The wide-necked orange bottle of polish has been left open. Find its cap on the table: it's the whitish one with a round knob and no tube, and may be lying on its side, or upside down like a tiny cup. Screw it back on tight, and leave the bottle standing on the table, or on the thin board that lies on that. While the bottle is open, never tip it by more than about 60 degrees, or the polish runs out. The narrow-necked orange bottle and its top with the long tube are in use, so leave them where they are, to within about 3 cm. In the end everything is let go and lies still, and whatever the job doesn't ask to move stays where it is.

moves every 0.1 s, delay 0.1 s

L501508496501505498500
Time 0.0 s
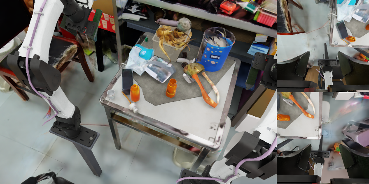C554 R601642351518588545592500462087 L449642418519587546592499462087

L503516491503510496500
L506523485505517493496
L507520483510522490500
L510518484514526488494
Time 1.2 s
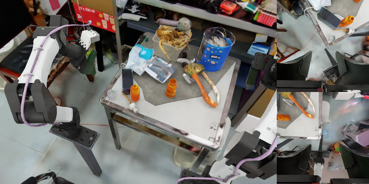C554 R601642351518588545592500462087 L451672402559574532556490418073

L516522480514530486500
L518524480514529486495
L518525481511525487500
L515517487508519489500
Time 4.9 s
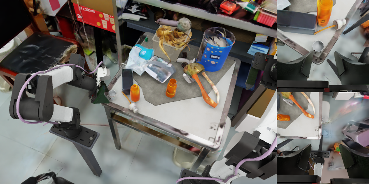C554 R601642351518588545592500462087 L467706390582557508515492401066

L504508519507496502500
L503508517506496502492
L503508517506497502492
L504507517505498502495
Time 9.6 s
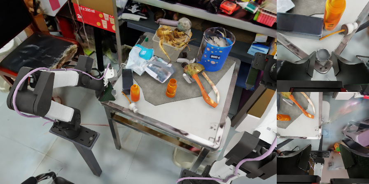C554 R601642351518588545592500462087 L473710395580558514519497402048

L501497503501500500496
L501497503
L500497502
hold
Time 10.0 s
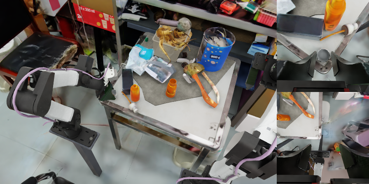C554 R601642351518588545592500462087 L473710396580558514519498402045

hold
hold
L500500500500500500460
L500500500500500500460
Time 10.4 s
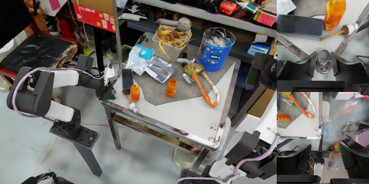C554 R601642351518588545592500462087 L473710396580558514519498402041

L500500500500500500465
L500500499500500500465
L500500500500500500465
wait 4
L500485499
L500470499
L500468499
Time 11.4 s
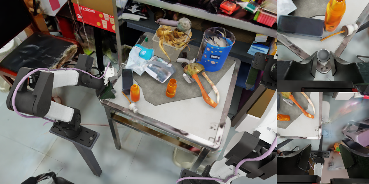C554 R601642351518588545592500462087 L473707397581557515519499402037

L499468495497501500490
L498472489493501501490
L498467488492501501490
L498472489494500501490
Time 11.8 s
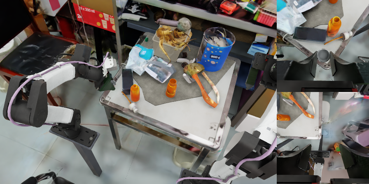C554 R601642351518588545592500462087 L474694399581556517519502402037

R496502503504498500500 L502472488492500500490
R491503507508495499500 L507473486489500499490
R489503509510494499500 L509473488489500499490
R485498514517491497500 L518474490486500497490
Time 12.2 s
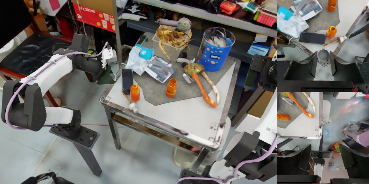C554 R600645351517588545593502462087 L475682399582556516519501402037

R481497520522488496500 L526479490481499495490
R483496519520489496500 L524488491482499496490
R484494522521488495494 L529493493479498494490
R485493526523487495494 L535494495478498492490
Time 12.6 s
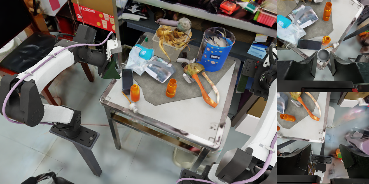C554 R595648353514581557595505470086 L482674397584554509518489402037

R485496523521487496500 L537493498480499492490
R484493524522487495500 L541489501481499490490
R483491526524486494500 L545485502481498488490
R483491524523487495500 L542485502483498489490
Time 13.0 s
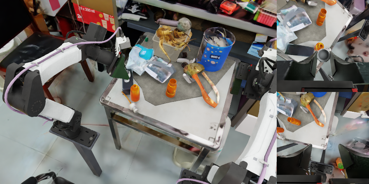C554 R590651357509571570598508479082 L492674395586551500518469407037

R483490524524487495495 L544485502482498488490
R483488525525486494495 L546483504481498488490
R483488523523487495500 L543484504483499488490
R482487524524487495500 L544484503482499488490
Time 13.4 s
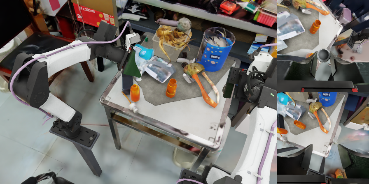C554 R585654361503559581599508491078 L504671395590543494518451414037

R481486525526486495500 L546483502481499487490
R481486522524487495500 L543483502483500488490
R480484521525487495495 L544483503483500488490
R479482522526487495495 L546481503482500487490
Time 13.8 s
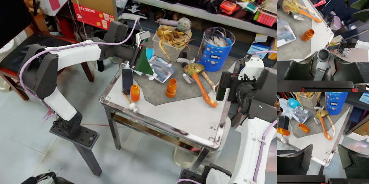C554 R581657366495545589600506503077 L516668395593534488515435425037

R481483520524488496500 L542482503484500488490
R480482520525488497500 L544482502483500488490
R480480520527488496500 L545481503482499488490
R480481517525488497500 L542482503484499488490
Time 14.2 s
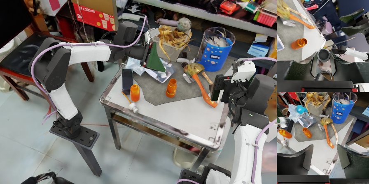C554 R576660371486531594599503514073 L529665395596524485509422438037

R479479516526488496495 L542484503484499488490
R478477517528487496495 L544483504483498488490
R479480516526488496500 L541484506485498489490
R480482515524489497500 L540485506485497489490
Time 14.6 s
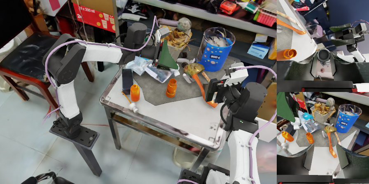C554 R570661375477514596597498524069 L541662394597512481502411454037

R482480513523490497500 L535486507486496490490
R483478510522490496500 L532488507488496490490
R485479507520491497500 L528491507490496492490
R487480505517493497500 L522493507492496493490
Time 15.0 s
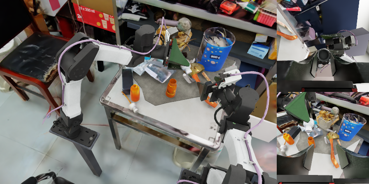C554 R566662380469501595595493531069 L551658394598503480496406467037

R486482504517493497495 L515496507495497495490
R486485504515493498495 L510499507498497496490
R487488503514493498500 L507502507499497497490
R487489502514494498500 L507505506500497498490
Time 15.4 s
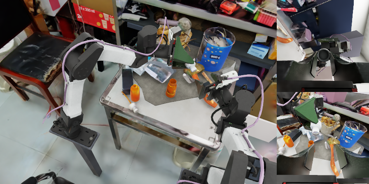C554 R564661382464492593593488535064 L554656394598498481493404472037

R487488502514494498500 L507506506500498498490
R487488502514494498500 L506507506
R490487501512494498500 L505506504
R492487498510496499500 L503503502
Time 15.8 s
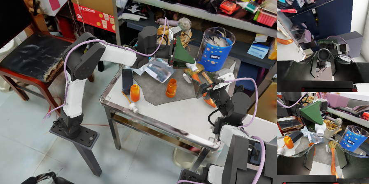C554 R561662384459485590591484539064 L555657395598497482492404472037

R493487496508497499500
R494490496506498500500
R495494497504498500500
R495496497503498500500
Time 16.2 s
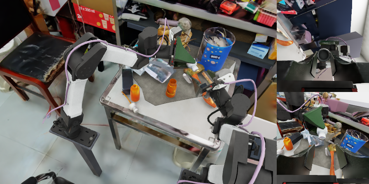C554 R560659384457480588590481539064 L556657396598496483491405472037

R496498498
R497499499
R499500499
hold
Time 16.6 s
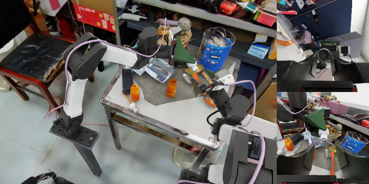C554 R559658383456478587589480540064 L556657396598496483491405472037

hold
hold
R496498506
R492496512
R490493518
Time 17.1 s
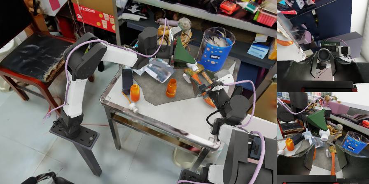C554 R558659383455478586589480542064 L556657396598496483491405472037

R494490522500503500500
R499488523501505500500
R501491521500506499500
R504494517499506499500
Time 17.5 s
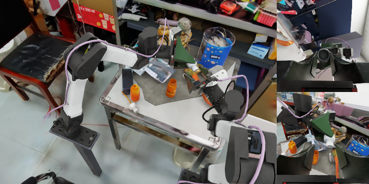C554 R553657387452477585587481545064 L556657396598496483491405472037

R505494516499506499495
R506495516499505499495
R504494517500505499500
R504495516500504498500
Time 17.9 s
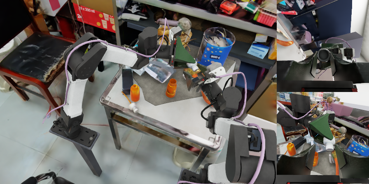C554 R552656389453478586588481543060 L556657396599496484491405472037

R502494515500504498500 L499501498
R501494514500503498500 L499501496
R501494513500503498490 L499501495
R502494511500503498490 L499501494
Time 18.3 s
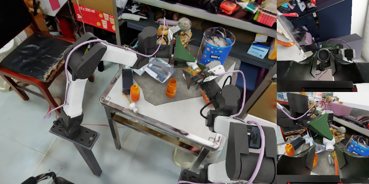C554 R552656391455478586589481542058 L556657398599496486492404471037

R501494510500502498494 L500501493
R499495508 L500501494
R499495508 L500501494
R499495507 L500501493
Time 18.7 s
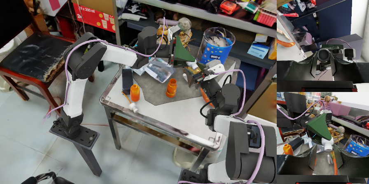C554 R553656392456479587590481540051 L556657398599496487492404471037

R500495505501500499494 L501501492500503501490
R500495503501501499494 L501501490500503501490
R500495502 L501500490500504501490
R498495501 L501500490500504500490
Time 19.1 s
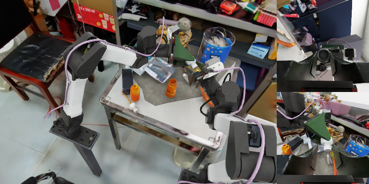C554 R553656394457480588590481540045 L555657399599496488493404472037

R498495501 L501500489500504500490
R498494501 L501499489500504500490
R498494501502499500460 L501499489500504500490
R498494501502499500460 L501499489500504500490
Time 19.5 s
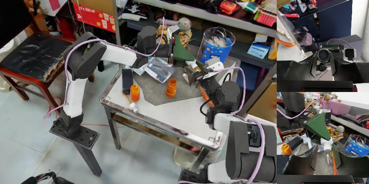C554 R553656394458480588590481539040 L555657399599496488493404472037

R495495499502497500467 L501499489500503500490
R495495499502497500467 L501499490500503500490
R495495499502497500467 L501499490501503500490
R495495499502497500490 L501500490500503500490
R495495499502497500490 L501499490500503500490
R495495499502497500490 L501499490500503500490
R495495499502497500490 L501499490500503500490
R495495499502497500490 L501499490500503500490
R495495499502497500490 L501499490500503500490
R495495499502497500490 L501499490500503500490
R495495499502497500490 L501499490500503500490
R495495499502497500490 L501499490500503500490
R495495499502497500490 L501499490501503500490
R495495499502497500490 L501499490501503500490
R495495499502497500490 L501499490500503500490
R495495499502497500490 L501499490500503500490
R495495499502497500518 L501499490500503500490
R495495499502497500518 L501499490500503500490
R495495499502497500516 L501499490500503500490
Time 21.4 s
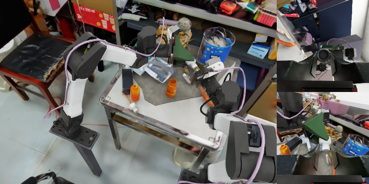C554 R554656394459480589591480537042 L555657399599496486493404472037

R494496498501497500500 L502499493
R502499498 L499499511500495500490
R505499498 L497499521500492500490
R505499499 L497499522500492500490
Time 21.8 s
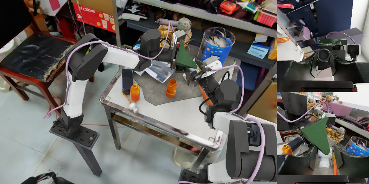C554 R551655394455480587589479541051 L557658390597497476490404473037

R504499499 L497498518500493500490
R502499500 L499498511500495499490
R502499500 L501498504
R502499500 L501498501
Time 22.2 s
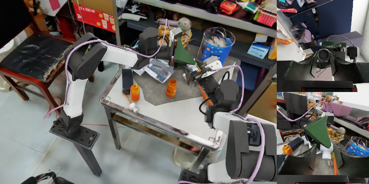C554 R551655394455480587589480542051 L556658395598497482492404473037

R502499500 L500498499
R502499500 L500498499
R502499500 L500498498
R502499500 L500498498
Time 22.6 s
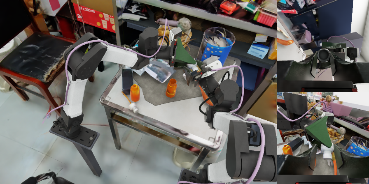C554 R551655394455479587589480541051 L556658395599497483492404473037

R502499500 L500498498
R502499500 L500498499
hold
hold
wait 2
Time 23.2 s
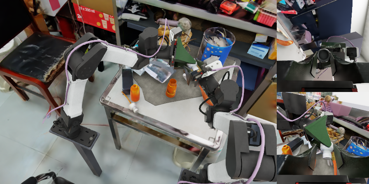C554 R551655394456479587589480541051 L556657395598496483492404472037

hold
hold
R502500499
R504500499
R504500500
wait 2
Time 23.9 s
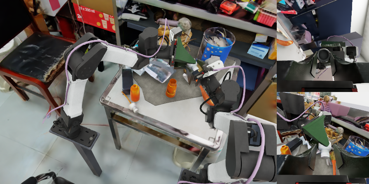C554 R553655395457479588590480539051 L556657395598496483491404472037

hold
R498501499
R498501499500498500495
R498501499500498500495
R498501499
R498502500
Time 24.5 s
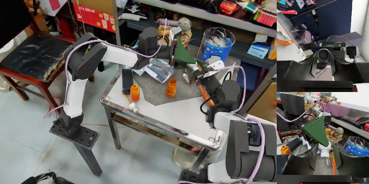C554 R553654394456478587590480540047 L556657395598496483491404472037

R499503500
R500503500
R500503501499500500460
R500503501499500500460
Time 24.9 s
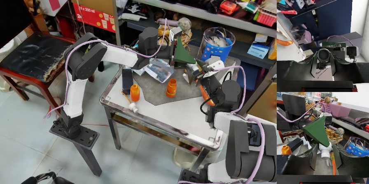C554 R553654394456478587589480540042 L556657395598496483491404472037

R500503501499500500465
R500503501499500500465
R500503501499500500465
R500503501
R500503501
R500502501
R500502501
R500502501
R500503500
R500502501
R500502500
R500502500
R500502500
R500502500
R500502501
R500502500
R500502500 L500501500500500501519
R500502500 L500501500500500501519
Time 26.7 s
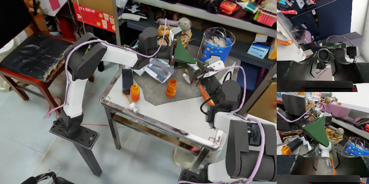C554 R553654394456478587589480540037 L556657395598496483491404472037

R500502500 L500500500500500500517
hold
hold
R500498500
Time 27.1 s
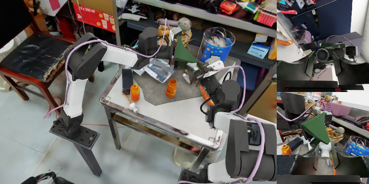C554 R553655394456479587589480541037 L556657395598496483491404472054

R500498500
R500498500 L485500505
L471500509
L469499509
R500498500 L463489510504499499507
R501495499 L459485510507498498507
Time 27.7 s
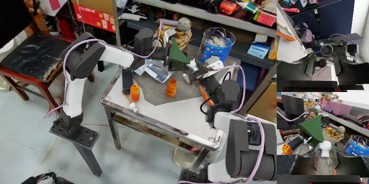C554 R552656394455480587589481541037 L550661398599499485495403475056

R501495499 L465486504507499498505
R503498499498500496490 L476491497511495502500
R505501500494499492490 L487498491514492506500
R508506500488498488490 L492504489517487509500
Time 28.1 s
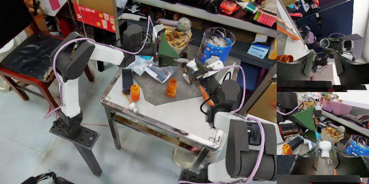C554 R553657394455482588589481542037 L540659402599500490497405469062

R509506500484497484490 L496506490519483510500
R508510499481496482490 L498511492520481512500
R507517497478496481490 L498514495520480513500
R507525495475495481490 L496515499520479513500
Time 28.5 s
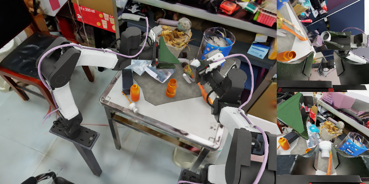C554 R557656396454498589586474544037 L539659397600509503510412454062

R508528493474495481490 L495514500521478513500
R509527491474495481490 L494513501521478513505
R509528490474495481490 L493510502521477513505
R510532490473496481490 L492509503521477512505
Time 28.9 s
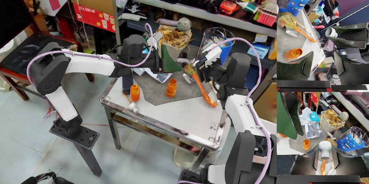C554 R559659396453524585579468553037 L539664394595519523529423443065

R511535489472496481490 L491508503522476512500
R511533488472497481490 L489507504522476512500
R511530487473497480490 L489505505522476512500
R510528486473496480490 L487503506522476511500
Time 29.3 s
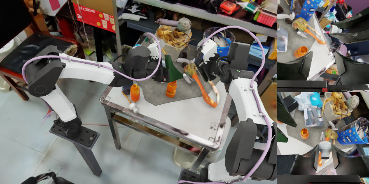C554 R563665397458550576572468561037 L539668391587524543548440436068

R510526485473496480490 L487502506522475511500
R511526484473496480490 L486504506522475511500
R512525483473496480490 L488504506522475511500
R512524482472496480490 L489507506521475511500
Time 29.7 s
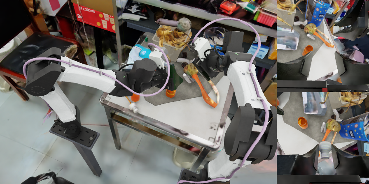C554 R566670397468571562565469570037 L538670388575522563566459436068

R513523482472496480490 L489508505521475511500
R513522481472496480490 L490503504521476510505
R513521479472496480490 L490499503522476509505
R514520478472496480490 L491496502521476508500
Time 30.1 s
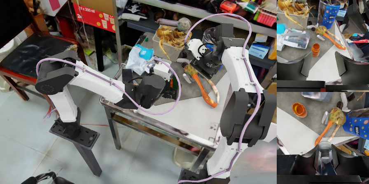C554 R570675398481587545558473577037 L536676387558517579581482444071

R514519477472496480490 L492494500521476506500
R511514477477497485490 L494496501516481503500
R508509478483498491490 L495499502510486499500
R505504478488498495490 L496499502505491497500
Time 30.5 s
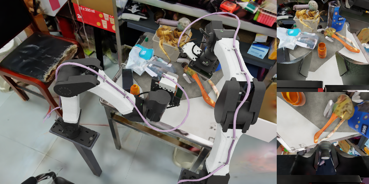C554 R572679398494596528552479583037 L535680386543506590590501457073

R502501483491498497490 L498501501503494496500
R501501486492498497490 L499505499502496498500
R501500487493498498490 L500510498502497500500
R500502488493498498490 L499511497
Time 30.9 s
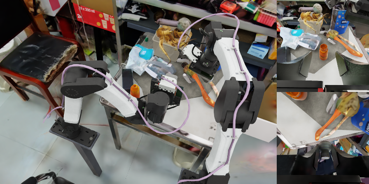C554 R574679396496597525551481584037 L534680388538502593593499462073

R499504490494499499490 L499512497
R498504493496499500490 L499512496
R499502496 L498512496
L498511496
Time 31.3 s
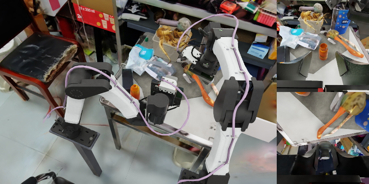C554 R573680393497598520550484585037 L535682388537500593593498463073

L497509496
L497509496501499503500
L497509496501499503500
L497509496501499503500
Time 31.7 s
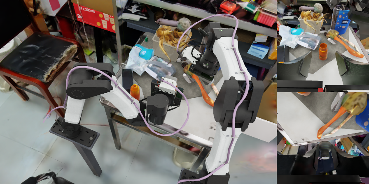C554 R573680393497598519550485585037 L535682388537500593593497463073

L498508497501499503500
L499504499
hold
hold
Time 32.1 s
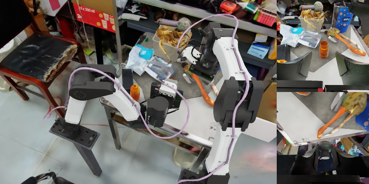C554 R573680393497598519550485585037 L534685387536500593593501464073

hold
hold
hold
L504508507
L507517515
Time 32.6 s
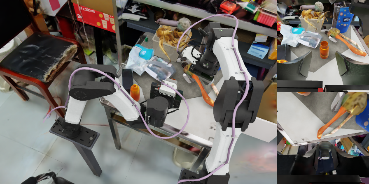C554 R573680393497598519550485585037 L534685387535500593593500465073

L510525523
L513524528
L514514525500502496500
L517506521500503494500
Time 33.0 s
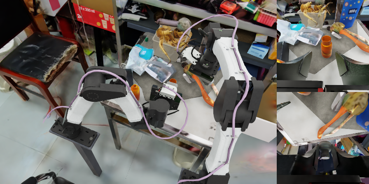C554 R573680393497598519550485585037 L534696392533502594594506467073

L518501516500503493500
L517501516500503494500
L515502515500503495500
L513501514500502495500
